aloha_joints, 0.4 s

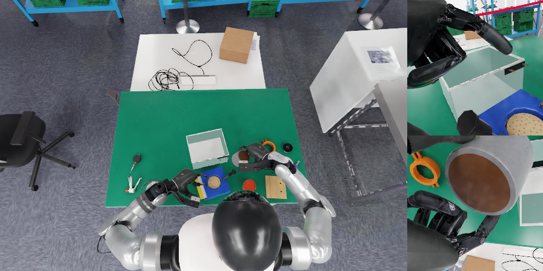R joints -31 -32 34 -106 13 39 20, 397 -148 237, -2 45 -89, 94 30 13, 71, tips 36 116 131, 48 169 149, 30 99 79, 7 105 80, -18 110 73. L joints -18 36 -43 -117 -40 -20 -5, 264 81 228, -9 -53 -84, -84 49 -22, 91, tips 94 -86 129, 95 -166 138, 48 -91 76, 27 -99 79, 11 -103 74. Camera 51 53 1287, 42 0 -91, -4 -100 -2
[-0.311, 0.632, -0.754, -2.051, -0.692, -0.350, -0.082, 0.90, 0.094, -0.086, 0.129, 0.095, -0.166, 0.138, 0.048, -0.091, 0.076, 0.027, -0.099, 0.079, 0.011, -0.103, 0.074, -0.539, -0.567, 0.587, -1.848, 0.227, 0.672, 0.346, 0.70, 0.036, 0.116, 0.131, 0.048, 0.169, 0.149, 0.030, 0.099, 0.079, 0.007, 0.105, 0.080, -0.018, 0.110, 0.073]

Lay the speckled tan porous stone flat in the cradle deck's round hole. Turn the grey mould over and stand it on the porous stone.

[-0.031, 0.652, -0.565, -1.937, -0.378, -0.009, -0.257, 0.95, 0.094, -0.086, 0.129, 0.095, -0.165, 0.138, 0.048, -0.091, 0.076, 0.027, -0.099, 0.079, 0.011, -0.103, 0.074, -0.482, -0.439, 0.562, -1.920, 0.185, 0.602, 0.257, 0.26, 0.036, 0.116, 0.131, 0.048, 0.169, 0.149, 0.030, 0.099, 0.079, 0.007, 0.105, 0.080, -0.018, 0.110, 0.073]
